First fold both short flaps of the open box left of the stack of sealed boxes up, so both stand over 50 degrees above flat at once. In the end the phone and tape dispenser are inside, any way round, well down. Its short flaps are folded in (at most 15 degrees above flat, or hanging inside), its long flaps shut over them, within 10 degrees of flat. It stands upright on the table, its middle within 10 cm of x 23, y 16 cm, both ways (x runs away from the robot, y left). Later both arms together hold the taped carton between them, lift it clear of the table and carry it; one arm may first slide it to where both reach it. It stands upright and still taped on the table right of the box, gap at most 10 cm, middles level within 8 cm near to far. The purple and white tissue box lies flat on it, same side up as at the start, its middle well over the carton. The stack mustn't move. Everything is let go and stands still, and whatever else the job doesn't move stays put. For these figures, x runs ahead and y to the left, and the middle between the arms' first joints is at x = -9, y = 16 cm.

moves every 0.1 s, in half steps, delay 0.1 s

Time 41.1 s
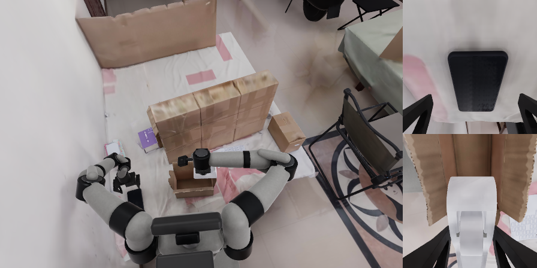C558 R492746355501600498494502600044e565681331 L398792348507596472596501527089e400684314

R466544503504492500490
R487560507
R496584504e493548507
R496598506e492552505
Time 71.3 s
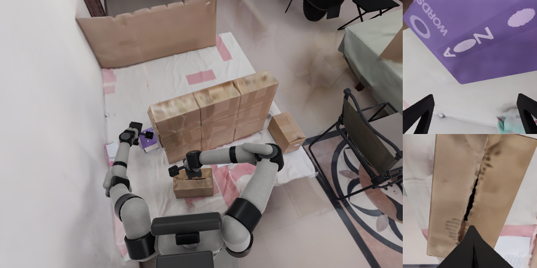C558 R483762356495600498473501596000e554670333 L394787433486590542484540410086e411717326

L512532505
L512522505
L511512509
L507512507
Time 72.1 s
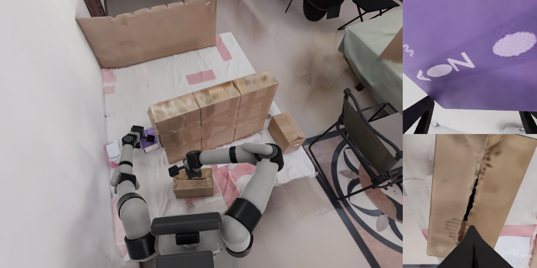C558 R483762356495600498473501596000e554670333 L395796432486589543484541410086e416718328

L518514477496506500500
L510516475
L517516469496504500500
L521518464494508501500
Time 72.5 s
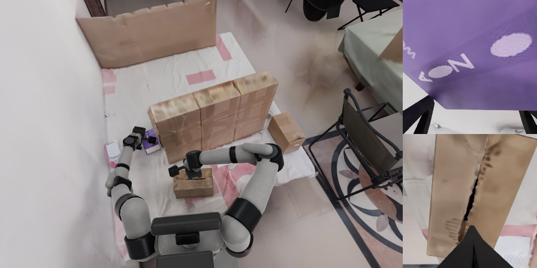C558 R483762356495600498473501596000e554670333 L398795430487589543481541411086e410719324

L524518460494508501500
L526520456494506499500
L524522456494506499500
L520524458494508501500
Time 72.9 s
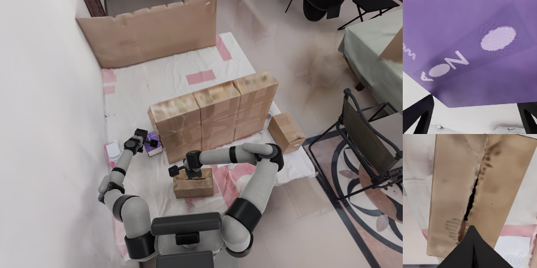C558 R483762356495600498473501596000e554670333 L402794425488589544476540412087e404719318

L520522460490512503500
L518524459488516503500
L518522457484522505500
L520522458482526504500
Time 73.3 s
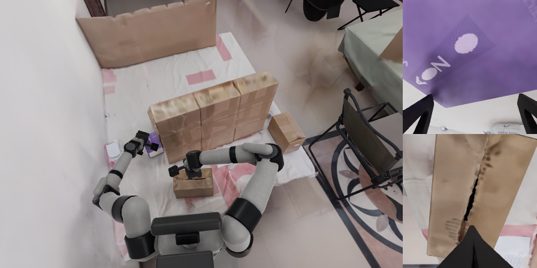C558 R483762356495600498473501596000e554670333 L403794420489590542466536413087e400717315

L520522460479526506500
L520524460481526506500
L522524460482526504500
L520524456482524504500
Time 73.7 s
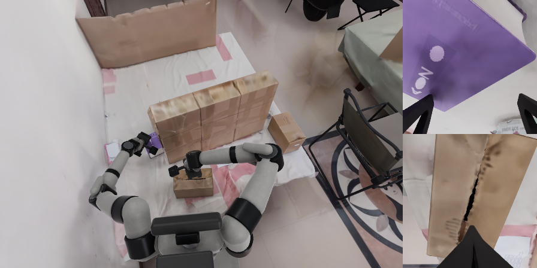C558 R483762356495600498473501596000e554670333 L405793416491593536450527418087e399714315

L520526454482522502500
L520526454482520502500
L522526452482520502500
L524526450480520502500
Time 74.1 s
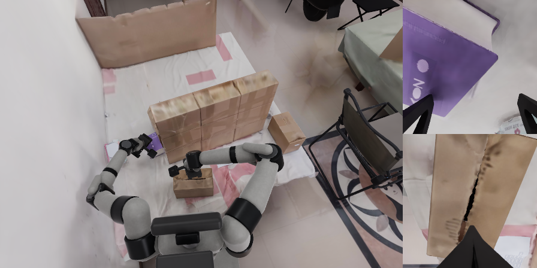C558 R483762356495600498473501596000e554670333 L407792412493595530439520423087e398711315

L522528460484512501500
L517530469490506499500
L513522485492504497500
L512510497494502497500
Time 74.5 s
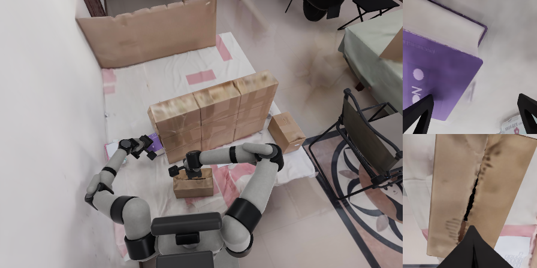C558 R483762356495600498473501596000e554670333 L407791410493596527436517425087e397710315

L514488497
L512464495
L519452508502514500500
L514444523506524504500
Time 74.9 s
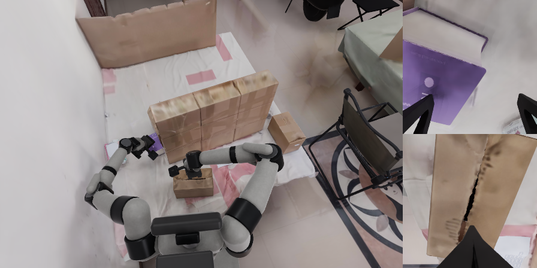C558 R483762356495600498473501596000e554670333 L411788409495597524433515428087e398708316

L520464530509536507484
L523484534511546507484
L537498533509552507479
L541500536507552507488
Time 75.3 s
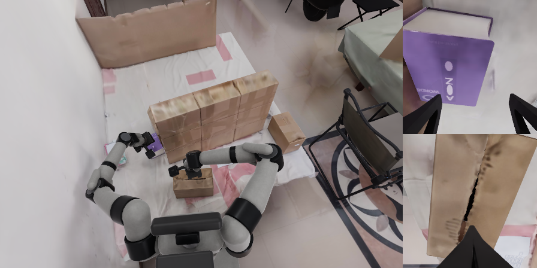C558 R483762356495600498473501596000e554670333 L413784413496595530415513449067e400706319

L543496540510552505482
L545490542510552505488
L534494525506530503494
L523494510502508498500
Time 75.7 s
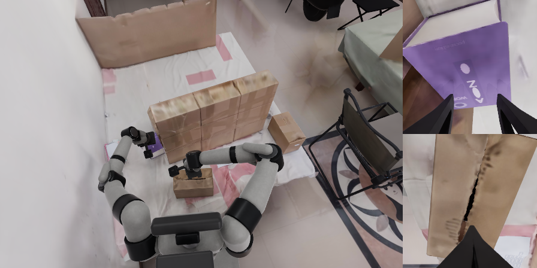C558 R483762356495600498473501596000e554670333 L420785420503594535402509484044e409707326

L512494505
L502496502
L504496502
L502496502
L502496502
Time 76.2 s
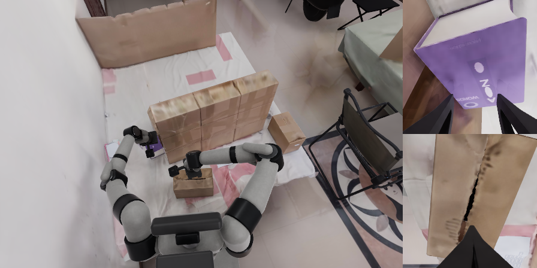C558 R483762356495600498473501596000e554670333 L421785420504594535402510484044e410707327

L502496502
hold
hold
hold
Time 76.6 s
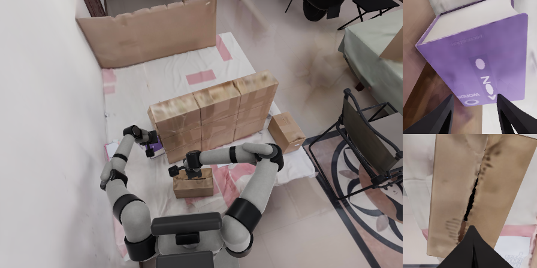C558 R483762356495600498473501596000e554670333 L421784420504593535402510484044e409706327

hold
L487482509502486496508
L476466518505472492508
L460472527507454491517
L455486530509444489513
L456502526509442487520
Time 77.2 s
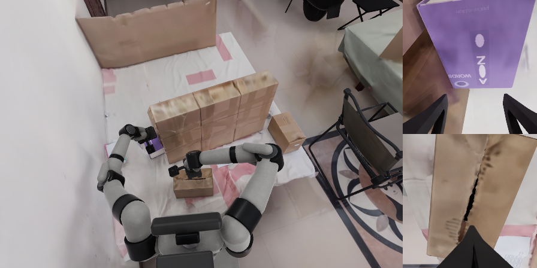C558 R483762356495600498473501596000e554670333 L416778426499591541412519457063e407707326

L456518518505442484514
L454518520505442484520
L456512524507444485514
L475530514503468492508
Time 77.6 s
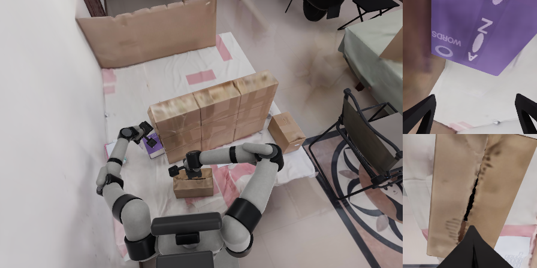C558 R483762356495600498473501596000e554670333 L407779430492589544435529430085e406710324

L498554502498490496500
L510566497
L510564497
L508544499
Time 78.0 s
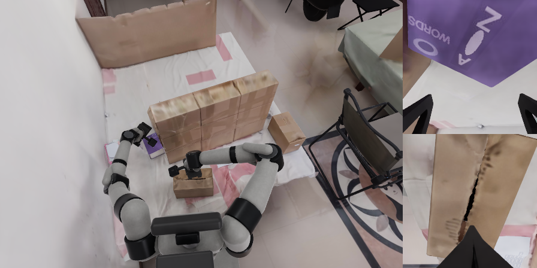C558 R483762356495600498473501596000e554670333 L404788432489589543443531423089e411713327

L508530499
L506522501
L502522498
L507524489
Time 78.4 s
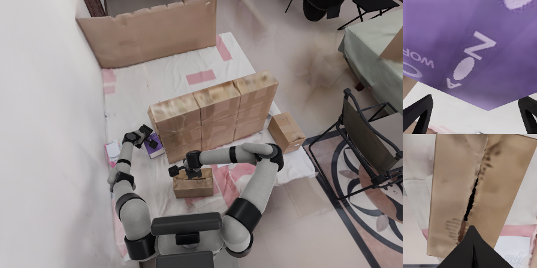C558 R483762356495600498473501596000e554670333 L404794432490589544443531423089e414715328

L511526483498502498500
L510524477496502500500
L500518474
L503522466494502501500
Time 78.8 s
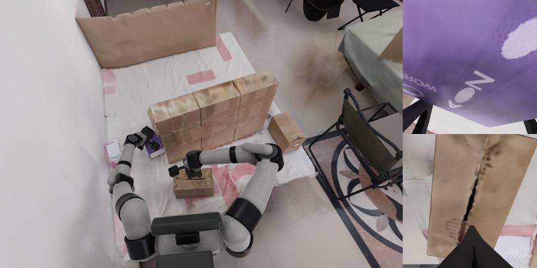C558 R483762356495600498473501596000e554670333 L407795430491589544443532424089e412717326

L501524464494502501500
L504524458490502501500
L508524451488504501500
L509522447486504501500
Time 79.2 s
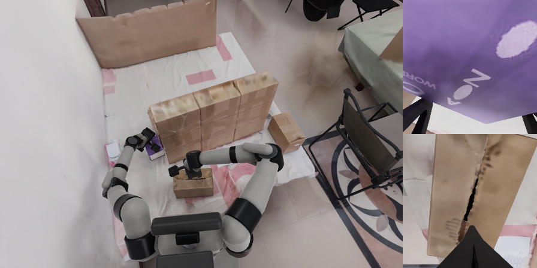C558 R483762356495600498473501596000e554670333 L409794426492590543441530425090e407717322

L509524447484504499500
L506524448482504500500
L508524449482504500500
L510524449484506501500
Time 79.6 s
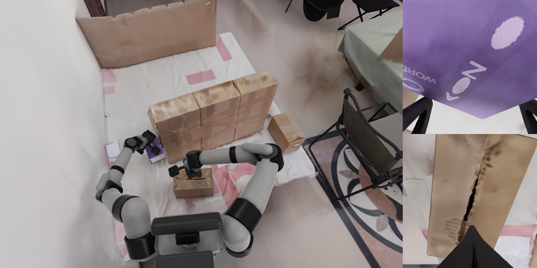C558 R483762356495600498473501596000e554670333 L411793420493593537440525424090e403715319

L510524449484506501500
L511524447482506498500
L511524447482506498500
L511524447484506501500
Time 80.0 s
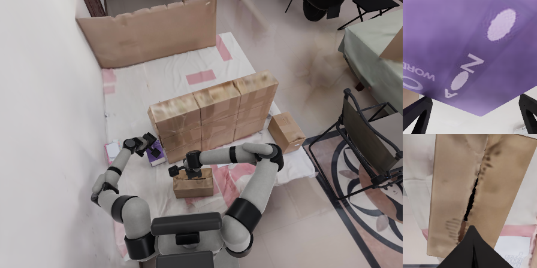C558 R483762356495600498473501596000e554670333 L412793414495595530438521424090e400714316

L510522449484506501500
L507524460488504501500
L502524472492502501500
L499514488
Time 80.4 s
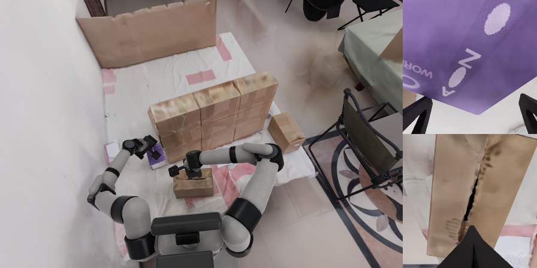C558 R483762356495600498473501596000e554670333 L413793410495596527437518425090e398713315

L494502499496500502500
L492478499
L494456497
L503446510504514502490
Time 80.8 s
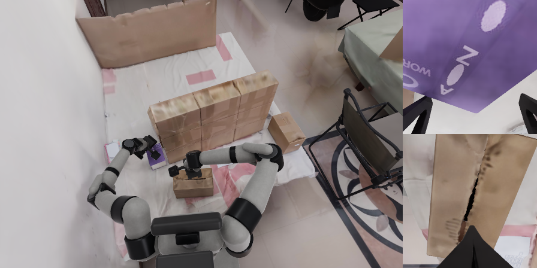C558 R483762356495600498473501596000e554670333 L414790409496597524436516425090e398711316

L502446524507526509490
L509472531509540511477
L511490537511548513483
L523500538511552511475
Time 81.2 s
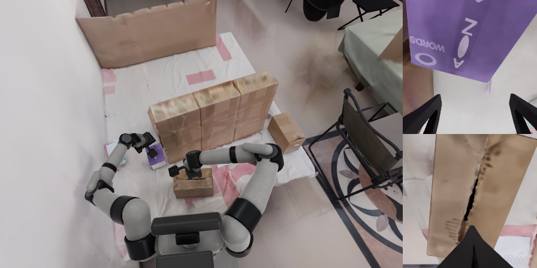C558 R483762356495600498473501596000e554670333 L413784413494595529420513441066e399707317

L527500540511554511484
L518496528507530507492
L513494513504508500500
L506496504
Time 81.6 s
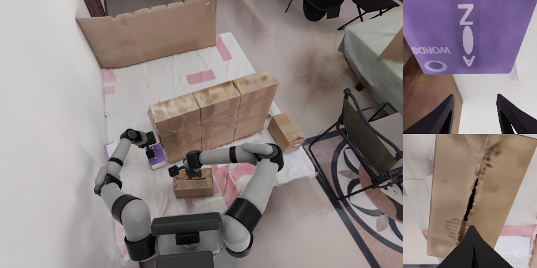C558 R483762356495600498473501596000e554670333 L417785418497594535406510467044e405708323

L502498502
hold
L504498502
hold
hold
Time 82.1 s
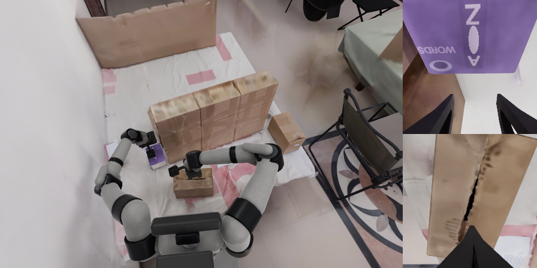C558 R483762356495600498473501596000e554670333 L418784419498593536406510467044e405707324

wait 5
Le507472509
Le518446520
L492494501
L495484510
L499492506
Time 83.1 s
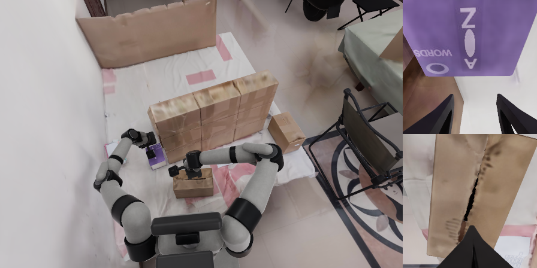C558 R483762356495600498473501596000e554670333 L418783419498593537406511467044e406702325

L494506496
L494506496
hold
L500496504
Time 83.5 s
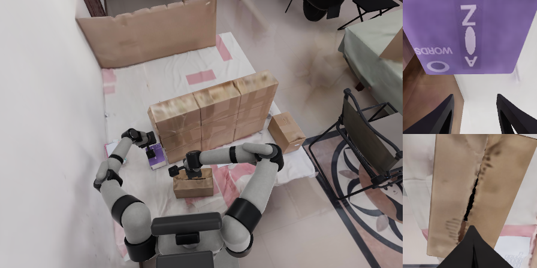C558 R483762356495600498473501596000e554670333 L417784418497593536406510467044e407702325

hold
hold
hold
hold
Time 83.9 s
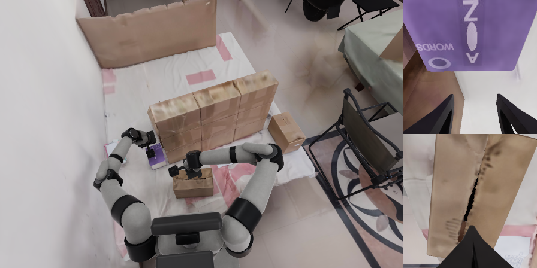C558 R483762356495600498473501596000e554670333 L417784419497593536406510467044e407701326

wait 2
L503500510502502500500
L508500523504506500500
L508516519502506502500
L507534507
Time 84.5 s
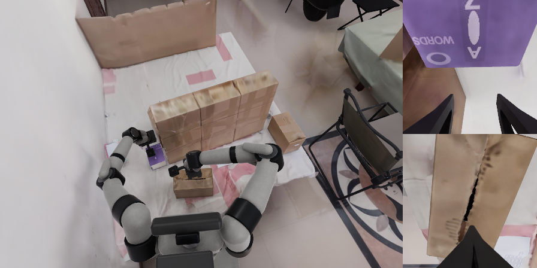C558 R483762356495600498473501596000e554670333 L417785422497592538405510469044e410702327

L506536499
L503534492
L500526496
L498522498
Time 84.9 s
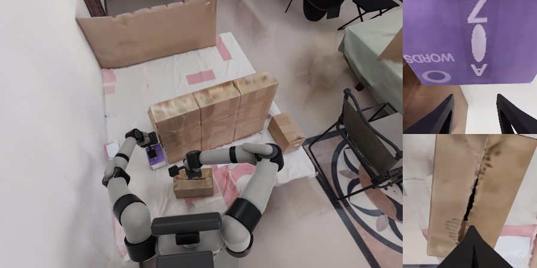C558 R483762356495600498473501596000e554670333 L418790422498593537405510470044e413705329

L503522492
L503524484496500498500
L504518478
L504514476494502499500
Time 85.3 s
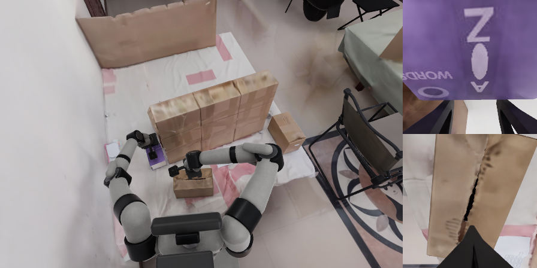C558 R483762356495600498473501596000e554670333 L420793421499593537405511470044e413706329

L502514474492504499500
L501516470492504501500
L501516460490504501500
L502516452488504501500
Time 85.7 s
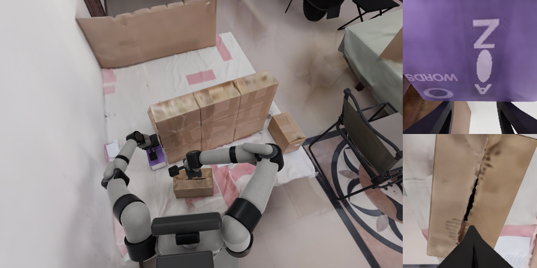C558 R483762356495600498473501596000e554670333 L421793419500593536405512471044e411706327

L501516446486506499500
L499516444486506499500
L495516441484504503500
L495516437480502504500
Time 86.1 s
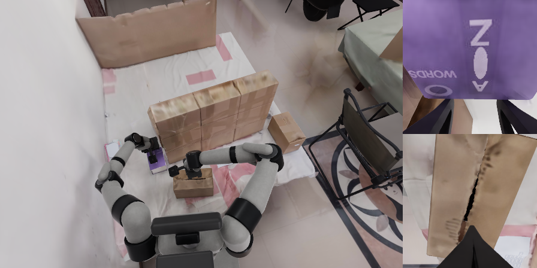C558 R483762356495600498473501596000e554670333 L422792411503595530404512473044e406704324

L497516436477502506500
L496514433477502506500
L496510433477502506500
L496510431477500506500
